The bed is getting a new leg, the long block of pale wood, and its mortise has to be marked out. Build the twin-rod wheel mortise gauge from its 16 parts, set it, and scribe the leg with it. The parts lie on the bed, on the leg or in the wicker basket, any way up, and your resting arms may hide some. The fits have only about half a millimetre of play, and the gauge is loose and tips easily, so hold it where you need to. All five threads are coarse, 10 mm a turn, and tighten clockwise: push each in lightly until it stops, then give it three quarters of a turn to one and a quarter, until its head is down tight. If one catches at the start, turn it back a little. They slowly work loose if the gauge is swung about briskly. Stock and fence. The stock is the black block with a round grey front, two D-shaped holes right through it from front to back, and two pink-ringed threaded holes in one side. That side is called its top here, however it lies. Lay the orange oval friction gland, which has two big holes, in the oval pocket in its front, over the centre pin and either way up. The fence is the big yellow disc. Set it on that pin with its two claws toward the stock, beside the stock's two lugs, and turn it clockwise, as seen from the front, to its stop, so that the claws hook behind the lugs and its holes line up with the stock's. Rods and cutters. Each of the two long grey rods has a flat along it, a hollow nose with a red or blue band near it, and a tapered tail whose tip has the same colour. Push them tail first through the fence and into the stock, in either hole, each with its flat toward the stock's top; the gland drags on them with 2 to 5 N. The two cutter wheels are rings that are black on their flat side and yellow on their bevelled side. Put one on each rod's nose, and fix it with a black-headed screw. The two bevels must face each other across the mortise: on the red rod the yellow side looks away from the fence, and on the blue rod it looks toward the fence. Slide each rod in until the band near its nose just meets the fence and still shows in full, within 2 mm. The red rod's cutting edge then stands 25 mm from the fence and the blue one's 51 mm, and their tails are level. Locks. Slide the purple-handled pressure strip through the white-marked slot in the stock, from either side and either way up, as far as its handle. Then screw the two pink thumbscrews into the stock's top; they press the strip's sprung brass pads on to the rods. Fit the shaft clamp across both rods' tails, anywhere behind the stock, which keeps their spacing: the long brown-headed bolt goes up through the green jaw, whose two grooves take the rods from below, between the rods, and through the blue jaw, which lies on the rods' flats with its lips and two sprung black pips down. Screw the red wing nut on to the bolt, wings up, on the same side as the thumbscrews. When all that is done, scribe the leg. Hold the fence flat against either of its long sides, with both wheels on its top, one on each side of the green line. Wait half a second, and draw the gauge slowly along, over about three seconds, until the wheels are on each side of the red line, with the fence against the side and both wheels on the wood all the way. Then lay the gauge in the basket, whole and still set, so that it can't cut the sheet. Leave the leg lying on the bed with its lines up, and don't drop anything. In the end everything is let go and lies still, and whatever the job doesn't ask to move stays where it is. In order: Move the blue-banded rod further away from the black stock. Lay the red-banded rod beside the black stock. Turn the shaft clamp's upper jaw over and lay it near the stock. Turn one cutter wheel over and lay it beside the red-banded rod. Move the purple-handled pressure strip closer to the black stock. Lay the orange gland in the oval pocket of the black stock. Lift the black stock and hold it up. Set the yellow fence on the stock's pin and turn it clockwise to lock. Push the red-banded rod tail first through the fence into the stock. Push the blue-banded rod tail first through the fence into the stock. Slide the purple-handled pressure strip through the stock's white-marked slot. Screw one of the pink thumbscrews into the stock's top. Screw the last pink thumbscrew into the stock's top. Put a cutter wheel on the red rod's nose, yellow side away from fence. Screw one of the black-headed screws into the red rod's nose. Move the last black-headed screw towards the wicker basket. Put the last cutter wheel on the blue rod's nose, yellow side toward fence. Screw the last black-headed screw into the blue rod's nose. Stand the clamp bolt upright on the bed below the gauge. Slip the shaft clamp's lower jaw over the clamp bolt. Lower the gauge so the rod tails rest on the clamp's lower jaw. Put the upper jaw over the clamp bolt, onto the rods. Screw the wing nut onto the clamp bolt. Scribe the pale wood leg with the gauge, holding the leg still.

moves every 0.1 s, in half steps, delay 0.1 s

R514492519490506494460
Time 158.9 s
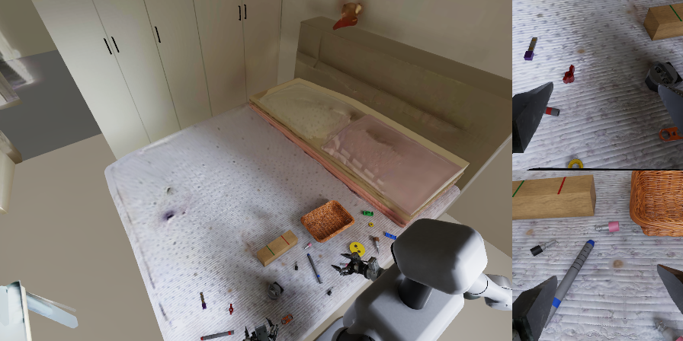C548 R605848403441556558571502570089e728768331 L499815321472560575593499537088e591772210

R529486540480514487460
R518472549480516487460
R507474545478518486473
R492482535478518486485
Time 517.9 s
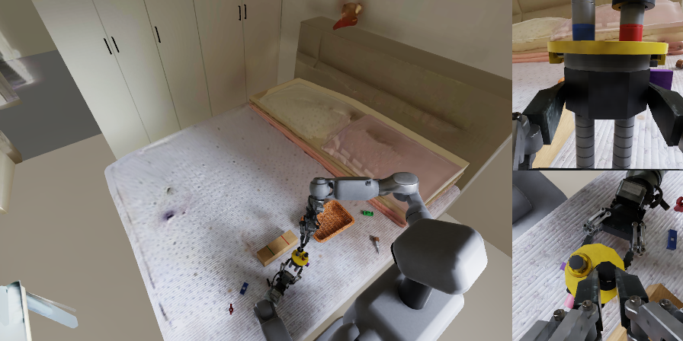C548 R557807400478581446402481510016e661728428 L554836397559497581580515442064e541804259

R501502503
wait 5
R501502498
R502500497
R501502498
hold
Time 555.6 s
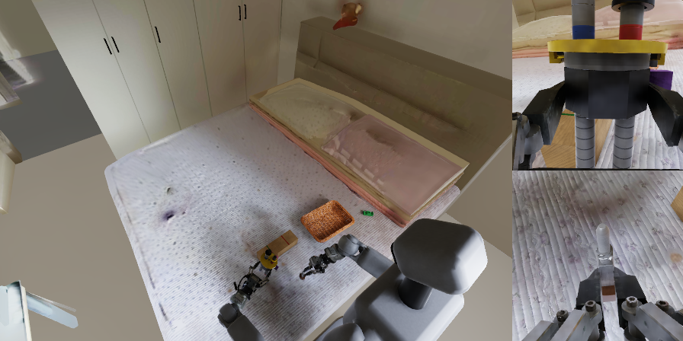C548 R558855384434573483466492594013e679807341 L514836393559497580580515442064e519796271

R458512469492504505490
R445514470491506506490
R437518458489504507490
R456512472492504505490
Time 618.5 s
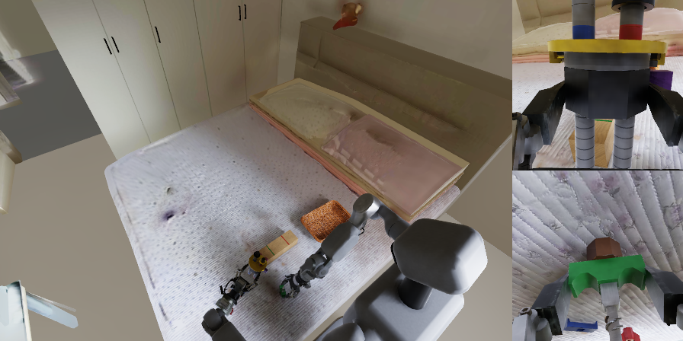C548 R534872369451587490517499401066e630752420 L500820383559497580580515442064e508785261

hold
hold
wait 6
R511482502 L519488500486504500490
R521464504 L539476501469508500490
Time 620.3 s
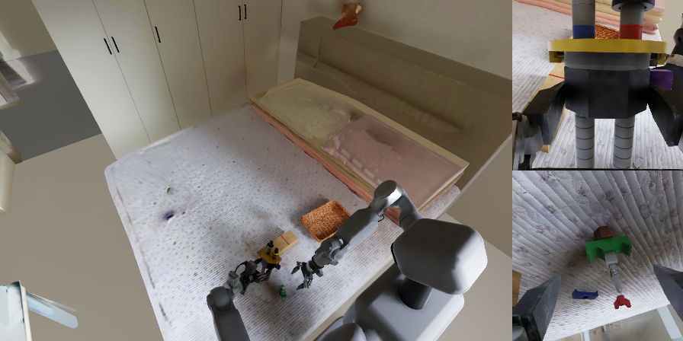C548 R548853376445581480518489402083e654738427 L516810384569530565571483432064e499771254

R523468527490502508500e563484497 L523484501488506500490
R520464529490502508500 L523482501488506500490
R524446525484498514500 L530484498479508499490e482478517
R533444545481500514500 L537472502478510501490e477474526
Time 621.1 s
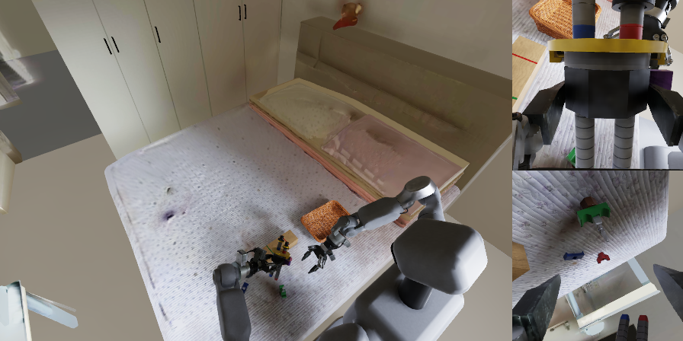C548 R561832386432561460524467409083e683729423 L527802384575547546565461434064e492764263

R522442536476498516500 L544472502472510499490e471458550
R515462536485500512500 L534476503482510498490e472454537
R509466531486500510500e521508490 L526482500483508501490
R509454523480498513500e517512492 L530484498474508500490
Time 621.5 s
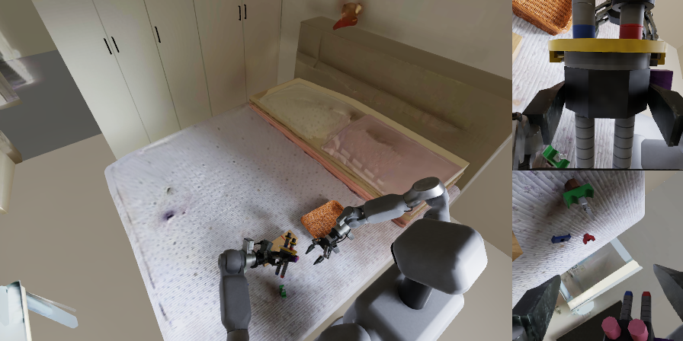C548 R565823391428548450530456415083e689728421 L535797385578552534560450438064e487756272

R509454527477500514500 L532478499473510502490e458352566
R508458524477498514500 L526482500472510503490
R506456520476496516500 L528484497469510504490
R501454517473494516500 L532478499470510502490e507362594
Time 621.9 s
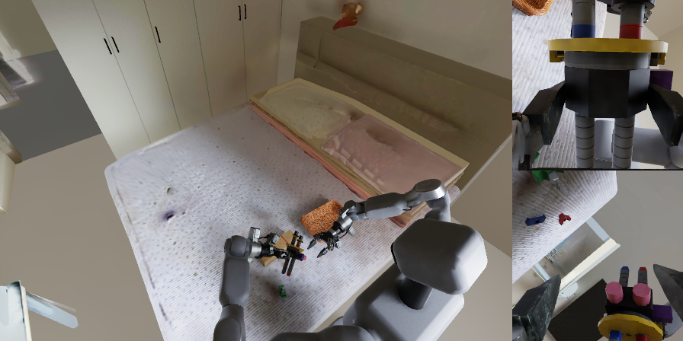C548 R567812394425530441537445425083e690731420 L543792385581556518555437445064e481732284

R493454512472494515500 L513490499481506504490
R486458508472492515500 L494502498494502506490
R489480502482496510500 L492504497
R482490498486496508500 Le508464514
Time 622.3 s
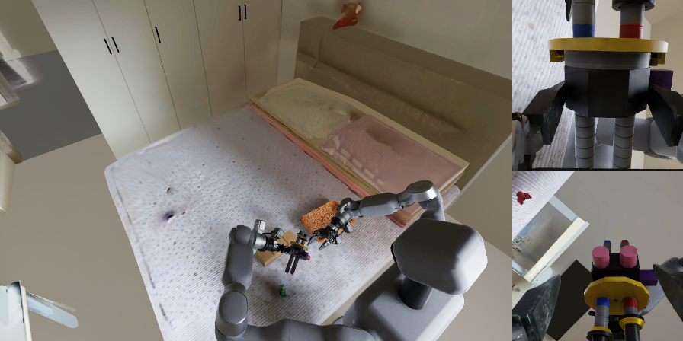C548 R566802395426509433547436439083e685735422 L546790385580559509555433450064e482716294

R479482492482494510500 Le508454517
R476484489484494511500 L497502498
R485494493490496505500
R487500494e495518497 Le510462518
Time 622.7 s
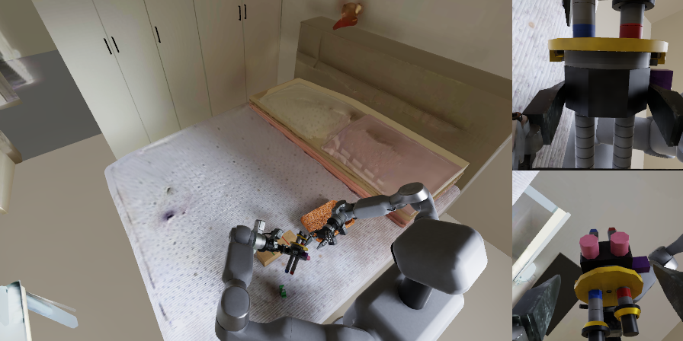C548 R563799394429497430554433449083e679740423 L546790385580559508555433450064e483712296

R485498493e502512497 Le512450522
R486496491 L496502500
R490496489
R490498489 Le513462520
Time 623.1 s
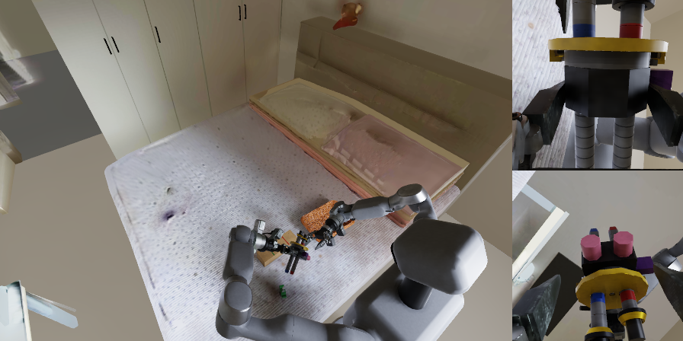C548 R561798393429496430554433449083e678742423 L546790385580559508555433450064e484707298

R489498491 Le516454524
R489496491 L497502498
R493496493
R496496495
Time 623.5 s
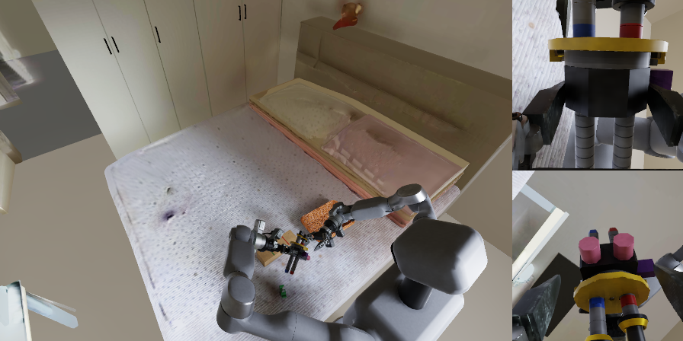C548 R559798391429496430554432450083e678742423 L546790385580559508555433450064e485703300

R496498500 Le510476514
Le509480515
hold
hold
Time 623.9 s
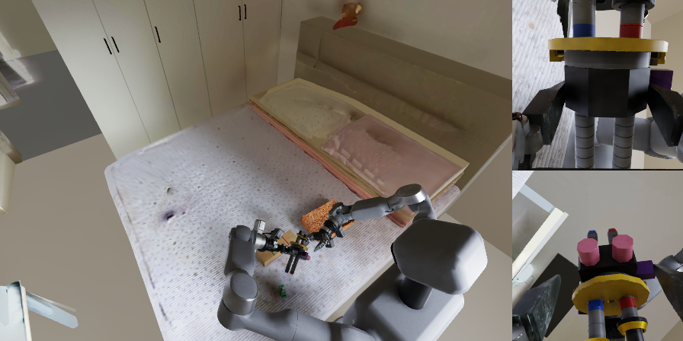C548 R559798390429496429554432450083e678742423 L546790385580559509555433450064e486701301

hold
hold
hold
hold
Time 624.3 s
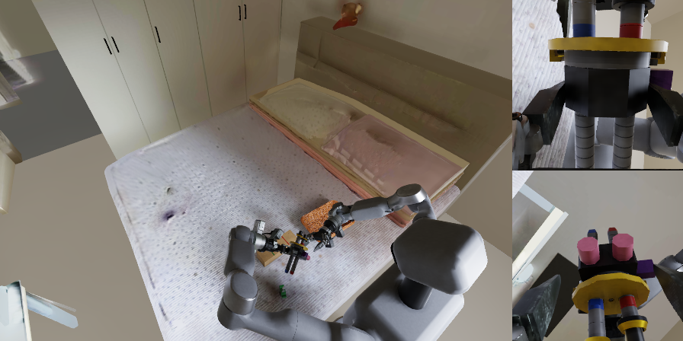C548 R559798391429496430554432450083e678742423 L546790385580559509555433450064e486700301

hold
hold
R487496487500502500500
R476494475
R483492475
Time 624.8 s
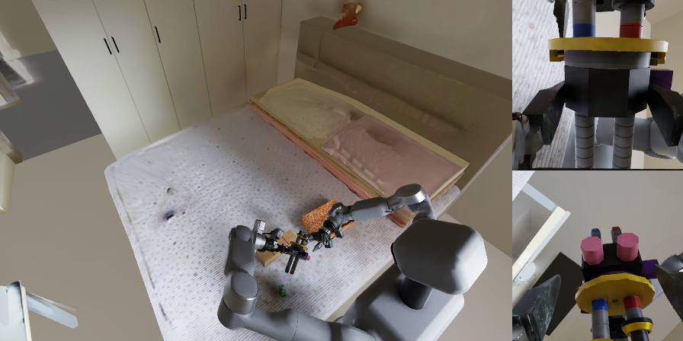C548 R557798390428496430553432449083e677742423 L546790385580559509555433450064e486700301

R484492480499500502500
R483494482
R483492478499502502500
R487494483
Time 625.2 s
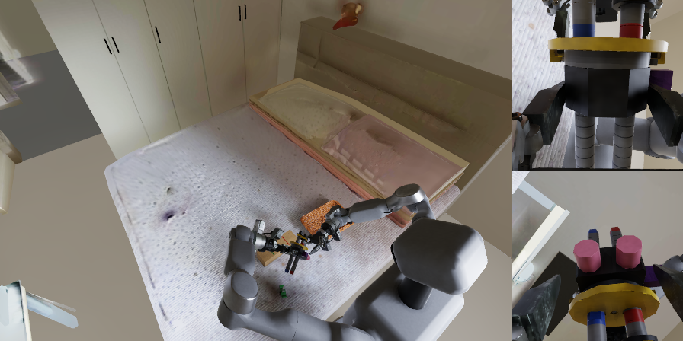C548 R553797386428496431553432449083e676742423 L546790385580559509555433450064e486700301

R491498485
R491500487
R491500485
R491500485
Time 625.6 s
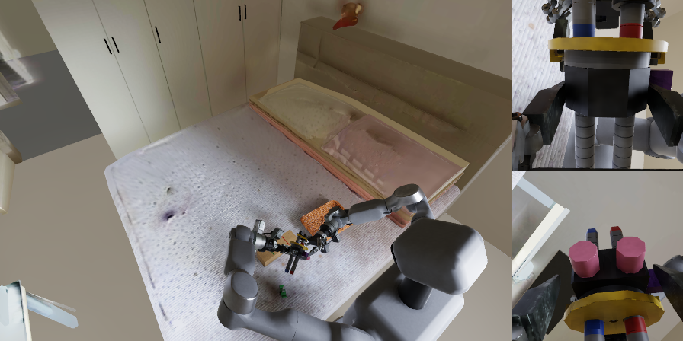C548 R551796384427496432553433448083e675743423 L546790385580559509555433450064e486700301

R492500486
R496500491500500500460
R500500496500500500460
R502500497500500500470
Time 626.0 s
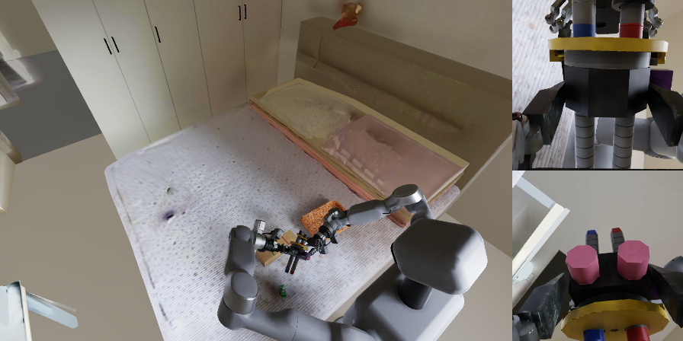C548 R549796382427496431553432448069e674743424 L546790385580559509555433450064e486700301

R501500498500500500481
R501500498500500500481
R500502500500500500481
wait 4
L500500500500500500514
L500500500500500500512
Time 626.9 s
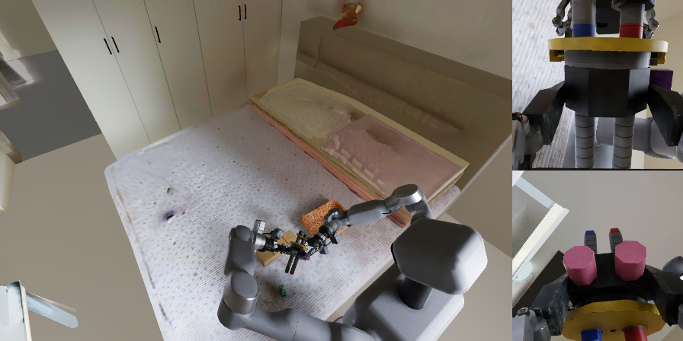C548 R549796382427495431553433449064e674743424 L546790385580559509555433450065e486700301

L500500500500500500509
L496504500
R499496497 L496506500
R499496497 L497506498
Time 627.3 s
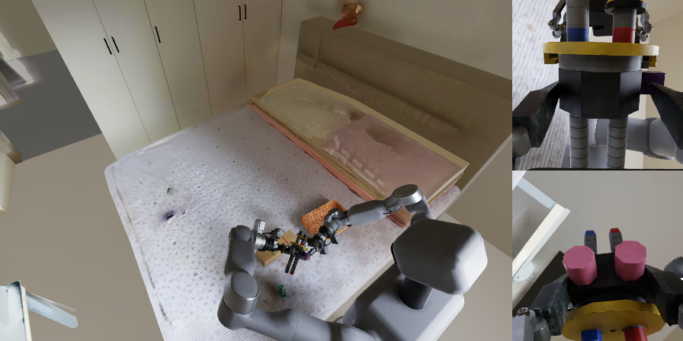C548 R549797382427496431553432448064e674743424 L546790385581558509554433450075e487700301

R501496498 L498504499
R501496498 L497504501
L497504501
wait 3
L482488498
L465476495
L452476498
L447484497e506482502
